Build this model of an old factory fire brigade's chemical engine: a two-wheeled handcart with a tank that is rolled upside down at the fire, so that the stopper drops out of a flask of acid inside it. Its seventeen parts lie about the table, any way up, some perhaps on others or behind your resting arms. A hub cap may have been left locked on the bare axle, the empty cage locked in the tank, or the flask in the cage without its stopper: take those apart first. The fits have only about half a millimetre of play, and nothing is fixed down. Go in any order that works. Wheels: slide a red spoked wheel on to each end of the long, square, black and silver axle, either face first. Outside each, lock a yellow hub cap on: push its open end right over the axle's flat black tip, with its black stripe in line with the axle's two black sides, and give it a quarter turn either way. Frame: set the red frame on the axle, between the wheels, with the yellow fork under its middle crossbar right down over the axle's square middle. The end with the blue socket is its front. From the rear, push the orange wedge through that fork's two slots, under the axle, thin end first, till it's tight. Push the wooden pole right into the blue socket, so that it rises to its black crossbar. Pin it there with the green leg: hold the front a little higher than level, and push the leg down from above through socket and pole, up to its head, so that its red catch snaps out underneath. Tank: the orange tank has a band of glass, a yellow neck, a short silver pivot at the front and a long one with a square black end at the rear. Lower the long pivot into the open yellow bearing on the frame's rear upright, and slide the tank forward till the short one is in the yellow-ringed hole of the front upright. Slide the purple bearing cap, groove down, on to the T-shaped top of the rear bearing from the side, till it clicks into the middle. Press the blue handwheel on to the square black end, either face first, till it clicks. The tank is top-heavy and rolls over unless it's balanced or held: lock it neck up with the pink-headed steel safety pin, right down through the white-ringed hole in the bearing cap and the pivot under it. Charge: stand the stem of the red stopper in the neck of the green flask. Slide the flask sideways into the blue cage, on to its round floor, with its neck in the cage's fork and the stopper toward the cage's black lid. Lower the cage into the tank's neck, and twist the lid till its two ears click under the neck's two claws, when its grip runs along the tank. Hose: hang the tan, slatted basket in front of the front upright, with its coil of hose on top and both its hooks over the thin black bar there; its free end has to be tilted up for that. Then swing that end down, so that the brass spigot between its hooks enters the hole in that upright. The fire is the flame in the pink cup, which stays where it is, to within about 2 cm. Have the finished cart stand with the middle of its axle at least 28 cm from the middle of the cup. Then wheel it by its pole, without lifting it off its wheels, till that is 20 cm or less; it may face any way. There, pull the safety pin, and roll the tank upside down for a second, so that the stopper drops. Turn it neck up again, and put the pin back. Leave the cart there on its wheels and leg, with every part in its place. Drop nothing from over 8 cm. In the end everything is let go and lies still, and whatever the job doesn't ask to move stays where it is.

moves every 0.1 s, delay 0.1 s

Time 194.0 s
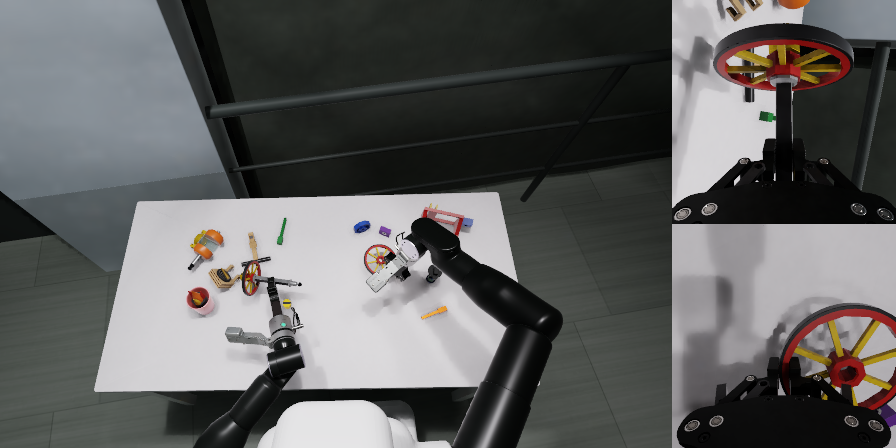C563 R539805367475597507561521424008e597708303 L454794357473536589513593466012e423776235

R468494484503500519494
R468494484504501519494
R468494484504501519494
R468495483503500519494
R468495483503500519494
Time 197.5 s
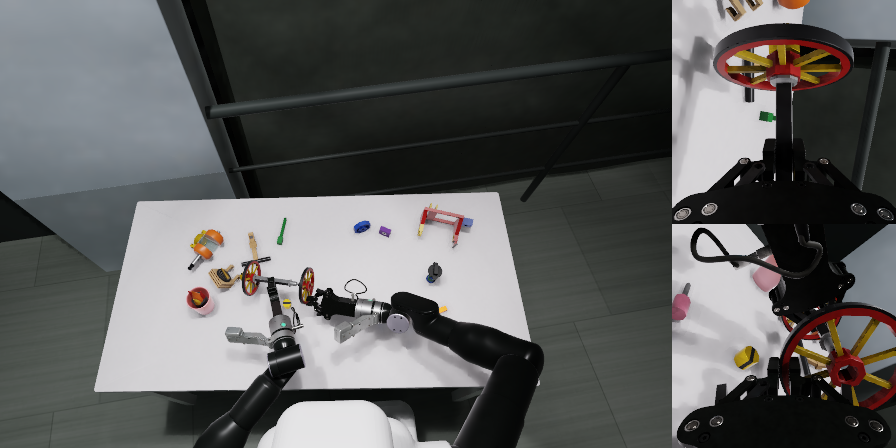C563 R481797344404520521501576434007e598739292 L454794357473536589513593466012e423776235

R495500501
R495501501
R495501502
R493501502
R492502502
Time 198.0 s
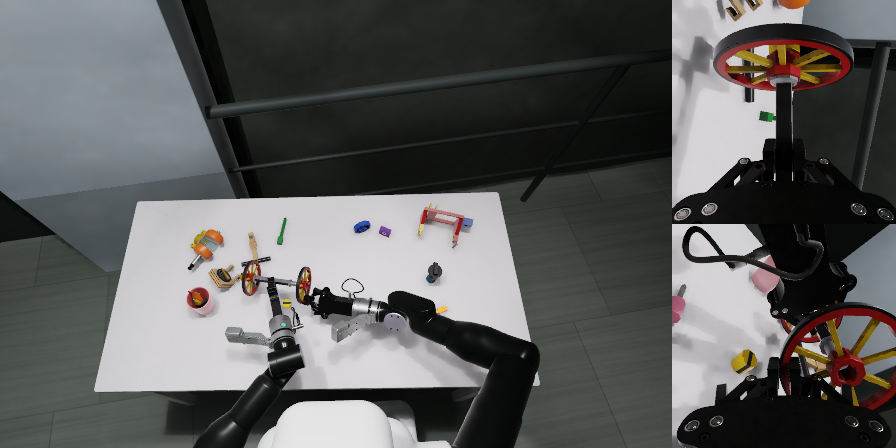C563 R478797345404520521501576435007e596739293 L454794357473536589513593466012e423776235

R493502502
R493501502
R493501502
R494501501
R493502501
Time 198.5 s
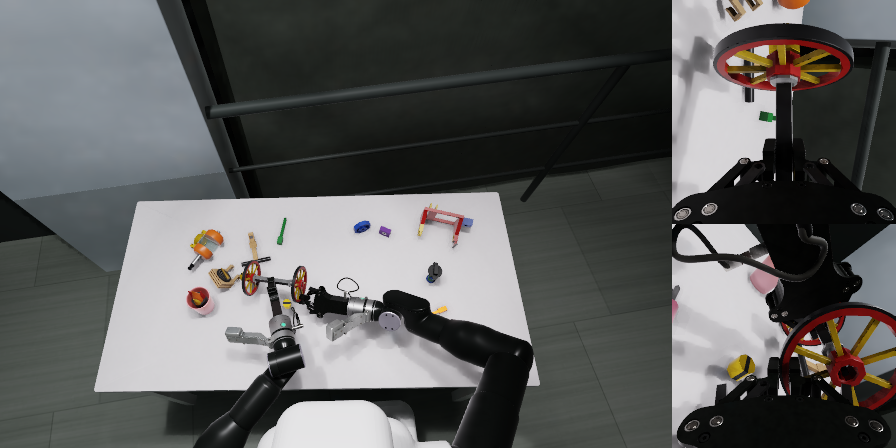C563 R475797346404520521501576435007e593741294 L454794357473536589513593466012e423776235

R492502502
R492501502
R493501501
R493501501
R495501501
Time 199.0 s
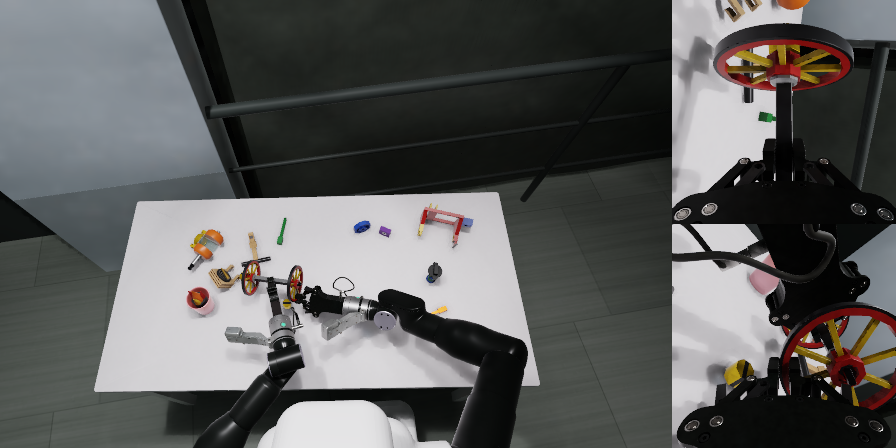C563 R472798346404520521501576435007e591741295 L454793357473536589513593467012e423776235

R497501501
hold
hold
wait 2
R500500500499499500514
R500500500499499500509
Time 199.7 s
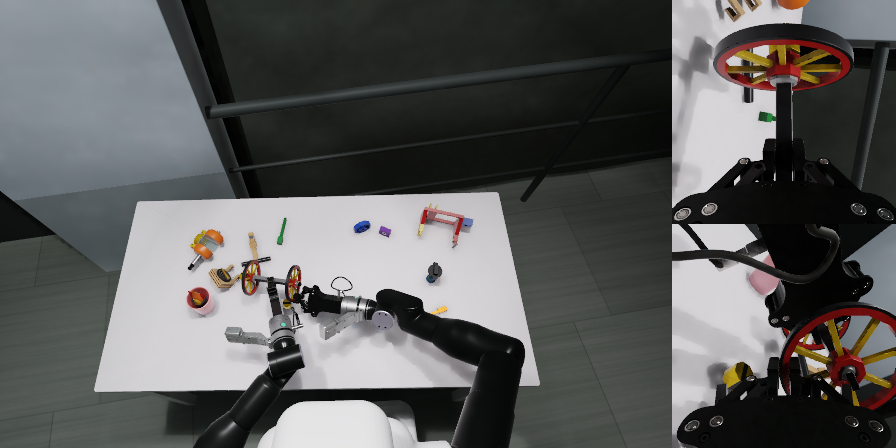C563 R471798346404520521501575434009e590742295 L454793357473536589513593467012e423776235

R500500500500500500506
hold
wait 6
R505499499
R509498498
R517498497499501500500
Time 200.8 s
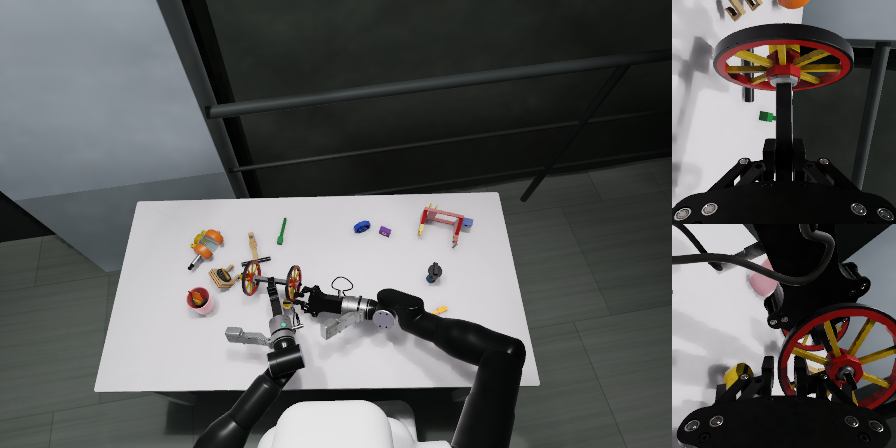C563 R473798346404519521501575434016e591741295 L454794357473536589513593466012e423776235

R521497496497501500500 Le513504489
R515501498491503499500 L501493507499503501490e510503495
R507505499487504498500 L500489513498506501490
R500505500486504498500 L500476525500511502490
R498505502487505498500 L500472530499513502490
